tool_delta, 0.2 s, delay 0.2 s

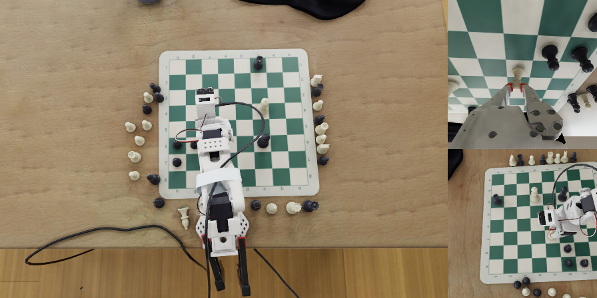R -30 677 197, -5 91 42, -100 -1 -9, 10. Camera 715, 1 98 21, 100 -1 0

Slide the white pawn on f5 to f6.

R526503475500502499494
